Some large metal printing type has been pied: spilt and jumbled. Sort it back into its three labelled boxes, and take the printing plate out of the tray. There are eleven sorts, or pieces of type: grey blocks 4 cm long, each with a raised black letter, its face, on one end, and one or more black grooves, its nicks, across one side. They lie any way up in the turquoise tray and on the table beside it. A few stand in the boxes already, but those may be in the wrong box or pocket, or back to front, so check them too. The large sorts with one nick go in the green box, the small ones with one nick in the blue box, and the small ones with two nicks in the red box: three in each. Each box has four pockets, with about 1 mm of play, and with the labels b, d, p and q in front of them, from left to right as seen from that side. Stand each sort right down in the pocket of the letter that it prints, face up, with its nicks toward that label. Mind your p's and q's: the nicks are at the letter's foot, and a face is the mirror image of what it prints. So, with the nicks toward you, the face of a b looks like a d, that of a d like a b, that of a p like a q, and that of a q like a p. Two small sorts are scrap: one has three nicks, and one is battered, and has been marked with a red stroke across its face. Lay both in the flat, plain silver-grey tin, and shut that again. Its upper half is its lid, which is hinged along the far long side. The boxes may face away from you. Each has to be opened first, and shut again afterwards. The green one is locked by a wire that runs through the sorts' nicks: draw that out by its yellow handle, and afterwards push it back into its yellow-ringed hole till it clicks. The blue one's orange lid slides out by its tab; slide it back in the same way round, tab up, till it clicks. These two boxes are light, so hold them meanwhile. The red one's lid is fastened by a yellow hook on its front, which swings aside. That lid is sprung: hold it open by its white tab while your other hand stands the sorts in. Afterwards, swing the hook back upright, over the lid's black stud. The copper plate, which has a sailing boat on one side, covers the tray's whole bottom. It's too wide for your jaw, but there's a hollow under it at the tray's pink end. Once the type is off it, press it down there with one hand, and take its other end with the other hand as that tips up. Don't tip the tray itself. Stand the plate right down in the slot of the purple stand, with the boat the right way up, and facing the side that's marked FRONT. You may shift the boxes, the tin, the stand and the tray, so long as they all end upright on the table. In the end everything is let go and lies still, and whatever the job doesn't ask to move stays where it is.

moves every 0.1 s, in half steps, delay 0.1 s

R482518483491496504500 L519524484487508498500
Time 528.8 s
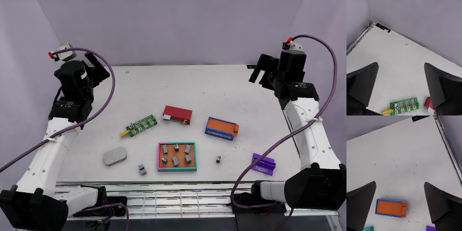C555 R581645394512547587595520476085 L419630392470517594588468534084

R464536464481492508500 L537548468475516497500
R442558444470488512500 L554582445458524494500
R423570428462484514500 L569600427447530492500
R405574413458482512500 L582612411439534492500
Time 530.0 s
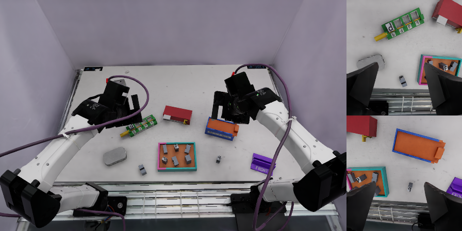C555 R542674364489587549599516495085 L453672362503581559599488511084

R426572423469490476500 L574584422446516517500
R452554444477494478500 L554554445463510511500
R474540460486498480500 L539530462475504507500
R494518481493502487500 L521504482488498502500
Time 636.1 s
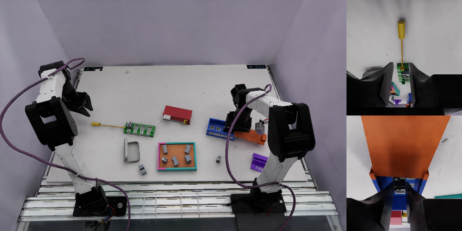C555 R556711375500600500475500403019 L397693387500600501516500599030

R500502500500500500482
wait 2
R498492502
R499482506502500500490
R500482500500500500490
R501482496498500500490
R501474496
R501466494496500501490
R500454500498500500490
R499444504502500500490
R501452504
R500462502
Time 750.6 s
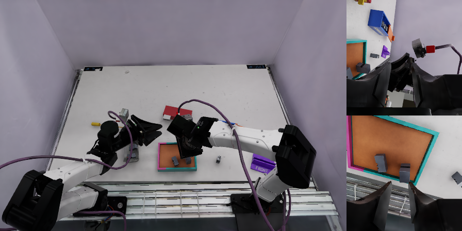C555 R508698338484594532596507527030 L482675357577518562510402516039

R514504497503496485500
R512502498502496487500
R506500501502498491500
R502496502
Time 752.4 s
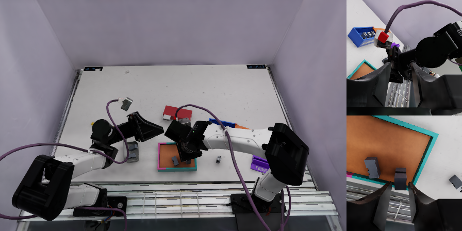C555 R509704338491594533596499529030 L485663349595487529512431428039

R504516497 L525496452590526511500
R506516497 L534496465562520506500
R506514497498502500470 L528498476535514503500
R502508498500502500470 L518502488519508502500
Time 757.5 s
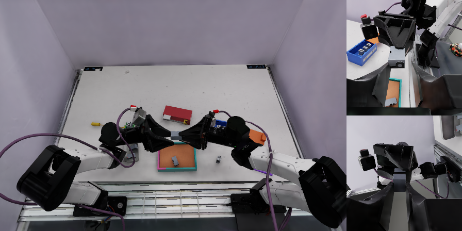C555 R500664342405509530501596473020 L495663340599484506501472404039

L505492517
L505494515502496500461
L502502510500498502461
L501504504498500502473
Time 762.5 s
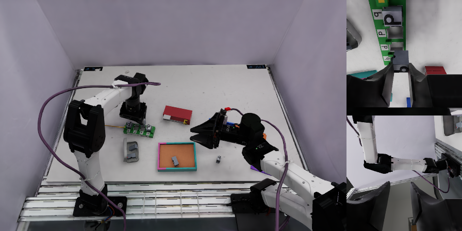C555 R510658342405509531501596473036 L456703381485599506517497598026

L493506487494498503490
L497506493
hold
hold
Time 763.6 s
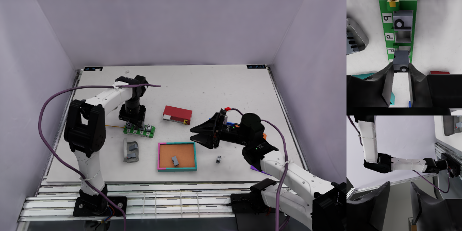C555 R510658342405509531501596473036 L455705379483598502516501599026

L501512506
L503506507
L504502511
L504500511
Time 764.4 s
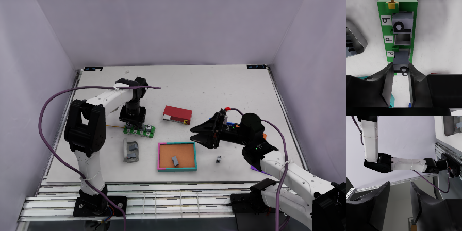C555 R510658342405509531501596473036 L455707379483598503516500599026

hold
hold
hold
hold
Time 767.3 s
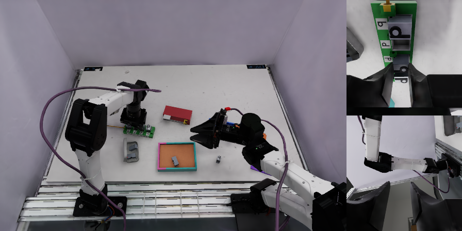C555 R510658342405509531501596473036 L455712379483598503517500599026

hold
L500500502500500500515
L500500502500502500515
L500500500498502500514
L500494500
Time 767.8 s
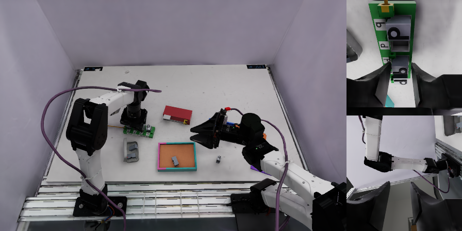C555 R510658342405509531501596473036 L455713379483598502517501599039

L500486500
L500486500
L500488498
L500488498
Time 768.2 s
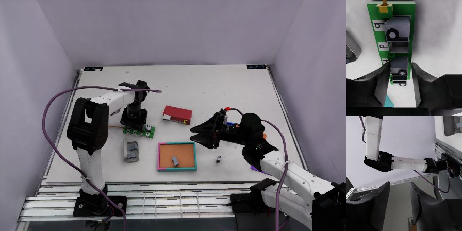C555 R510658342405509531501596473036 L455713380483598502517501598040

L500488498
L499490496
L499492494
L499482496
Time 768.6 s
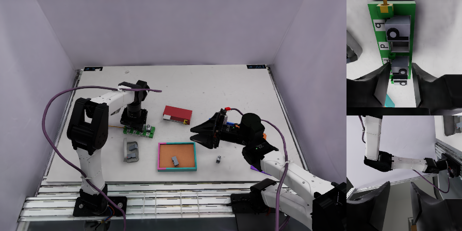C555 R510658342405509531501596473036 L455713379482598502518501598040

L499474496
L499468496
L500466500
L499468496500498500500
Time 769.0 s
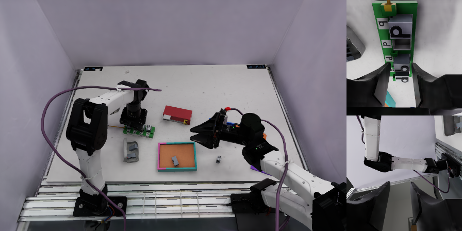C555 R510658342405509531501596473036 L455711379482598502518501598040

L496472491496498501500
L497460493498504500500
L498446498500510502500
L529434515512538500500
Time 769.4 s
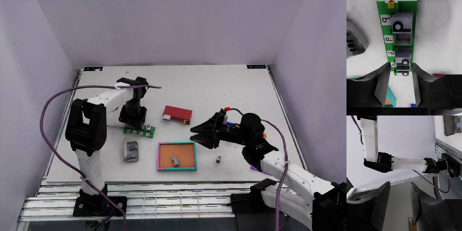C555 R510658342405509531501596473036 L455707379482598501519503598040

L556426528522564500500
L601452527529600504500
L635478523533626510500
L658492524538642517500
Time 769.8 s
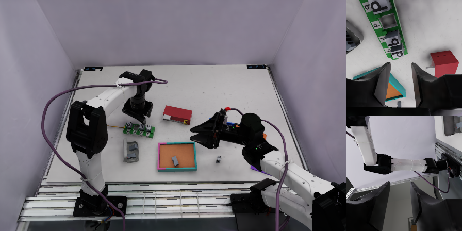C555 R510658342405509531501596473036 L464698381484598514547495588040

L668494534547648519500
L670496544551644523480
L672506548554640526480
L659518542550620525465
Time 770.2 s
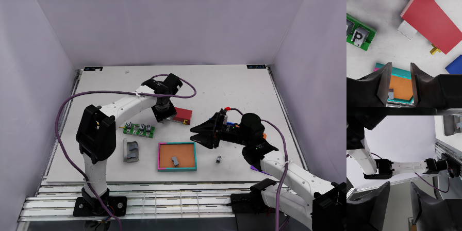C555 R510658342405509531501596473036 L489695380497592539594489533028

L650524536547604521479
L602534531533570514488
L563542530524542510500
L532534530517520503500
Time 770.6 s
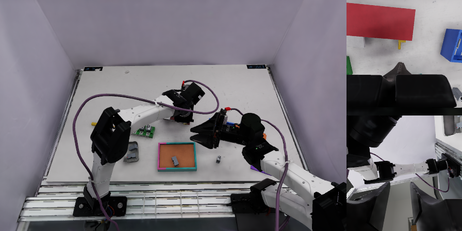C555 R510658342405509531501596473036 L508698381512585551598498482000

L518528527512508500500
L512528518508504500500
L509530513
L506530511
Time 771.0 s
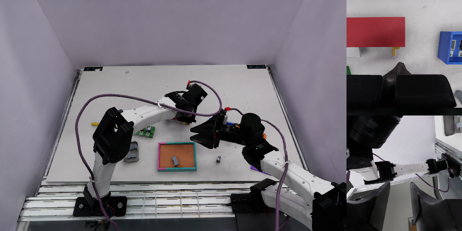C555 R510658342405509531501596473036 L510698383514583554597499475000

L506532511
L506530509
L505522507
L505508505
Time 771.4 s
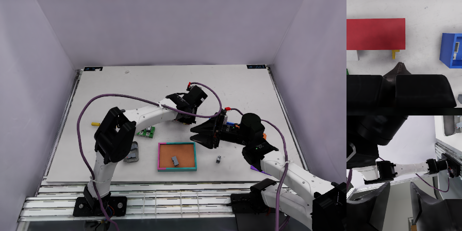C555 R510658342405509531501596473036 L511702384514583555597501475000

L505496503
L503492504
L500494500
L500496498
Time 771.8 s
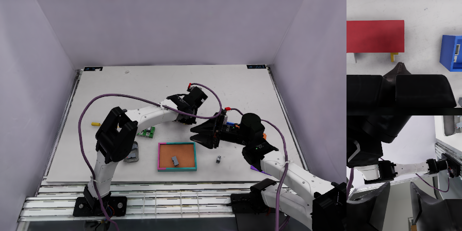C555 R510658342405509531501596473036 L511703384514582556597500475000

L500496498
L500496498
L498496500
L498496498
L500496498
L500496498
L500496498
L498496498
L498496498
L498496498
L500496498
L500496500
L503502504502500498500
L508510509503498495500
L505528507501500496500
L501544506
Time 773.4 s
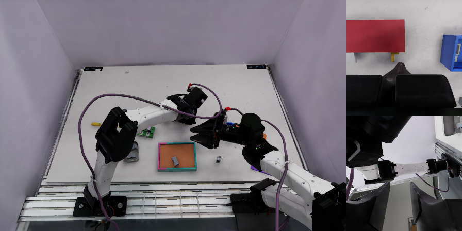C555 R510658342405509531501596473036 L511703384514582555597500475000

L501542504500500498500
L490528512
L486510521503496495500
L486510521503496495500
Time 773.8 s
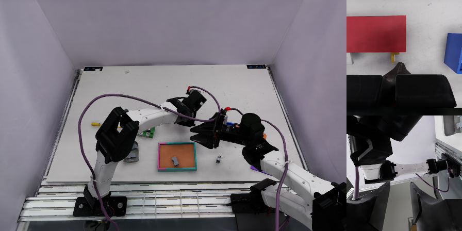C555 R510658342405509531501596473036 L510707384514582555597500475000

L486516513502500498500
L495512507
L501508504
L497508507
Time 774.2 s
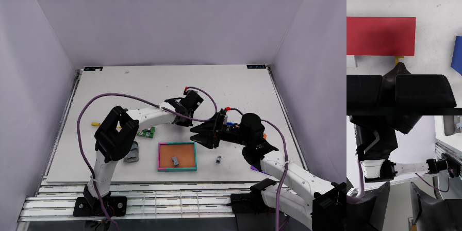C555 R510658342405509531501596473036 L507709385512582555597501477000

L494506509
L494504509501502496500
L489504508
L489500508
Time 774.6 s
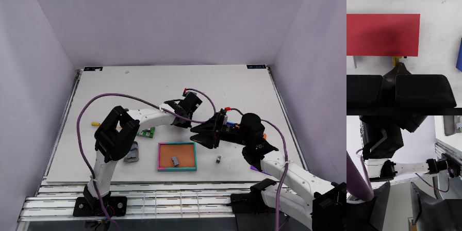C555 R510658342405509531501596473036 L506711385512582555597502477000

L491500508
L495494507
L502486508501502494500
L503484507
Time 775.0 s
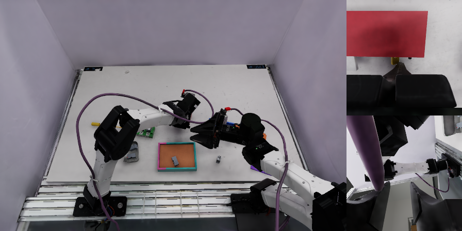C555 R510658342405509531501596473036 L505713385511583555597502477000

L504484509501502494500
L504484509501502496500
L503484507
L503484507
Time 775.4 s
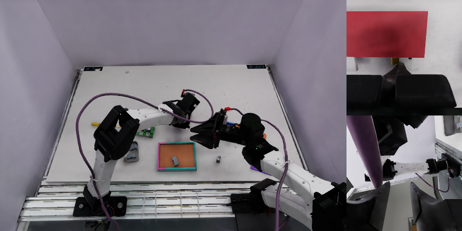C555 R510658342405509531501596473036 L505714385512583554597501476000

L503484507
L505488505
L509494502
L508496500
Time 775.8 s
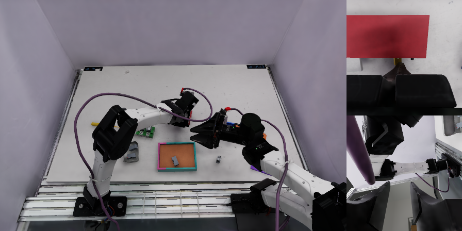C555 R510658342405509531501596473036 L504712386513583555597501476000

L508498500
L506500497
L504504497
L502504498
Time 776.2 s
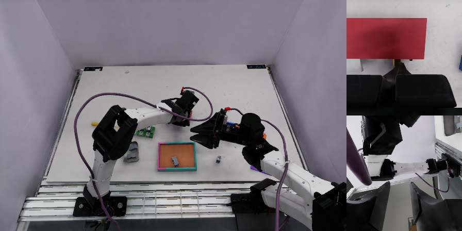C555 R510658342405509531501596473036 L504711386513582555597500476000

L500504498
L500504498
hold
L500504500
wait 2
L500504498
L500504498
L500504498
L500504498
R500492498 L502492481494500501500
R500484498498500498500 L507480464491498504500
R500472498 L507458442479490498514
R498462500500500500500 L509440421472482493507
R496464503 L484442385455466488517
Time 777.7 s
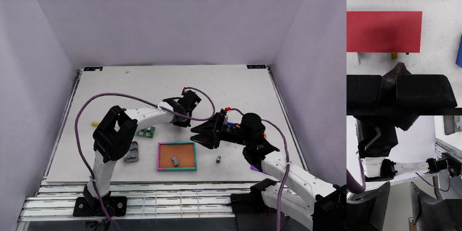C555 R510657341405510531501596473036 L506709383512585552597500477005

R498478500 L459450355441452489508
R498490500 L443458336431438491523
R498492500 L440466328425430494514
R498490502 L445480335429432500510
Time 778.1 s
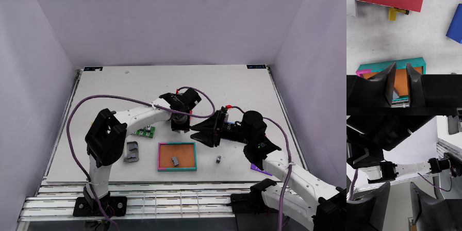C555 R510655341405509531501596473036 L503700367511594534599490497025

R498490502 L447490345434434505500
R498488502 L452520371447448508500
R498490500 L455542395458460512500
R500496500 L461554426470474512500
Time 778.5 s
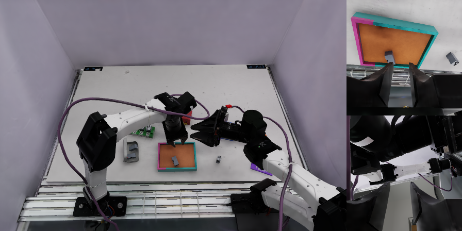C555 R510654341405509531501596473036 L498697349506599511596491526031

L470554449478482512500
L479536467485490509500
L488524478491492506500
L490518482493496505500
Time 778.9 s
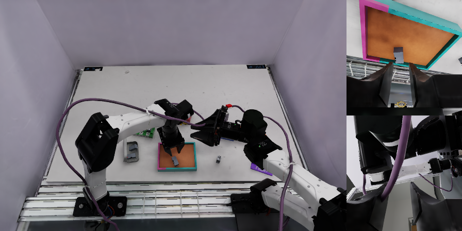C555 R510653342405509531501596473036 L495702343502600503594497534031

L488518482493496505500
L486518480493496505500
L486518480493496507500
L486516482493498505500
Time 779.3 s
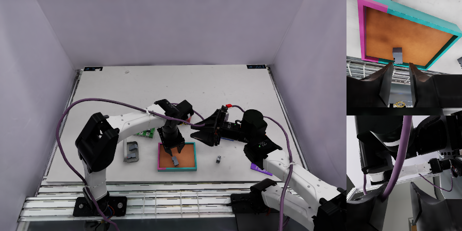C555 R510653342405509531501596473036 L495703343502600502594497535031

L491508487495498505500
L495504493
L497502496
L497502496
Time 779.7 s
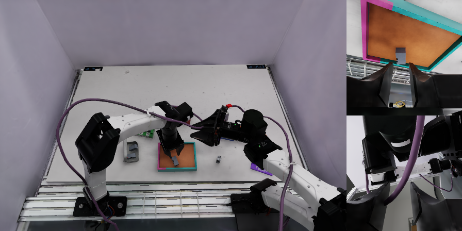C555 R510653342405509531501596473036 L494704342501600501593499536031

L496502499
L496502499
L498502498
hold
